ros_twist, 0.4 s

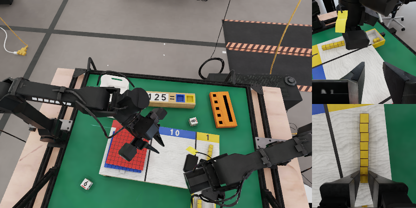R -92 -174 105, 15 -4 -99, -22 -98 1, 13. L -58 15 243, -43 -70 -56, -86 51 1, 23. Camera -198 21 824, 45 3 -89, 9 -100 2

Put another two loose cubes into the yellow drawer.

right_twist: {linear: {x: -0.003, y: 0.000, z: 0.017}, angular: {x: 0.01, y: 0.00, z: 0.00}}
right_gripper: {position: 0.000}
left_twist: {linear: {x: 0.000, y: 0.000, z: 0.000}, angular: {x: 0.00, y: 0.00, z: 0.00}}
left_gripper: {position: 0.024}
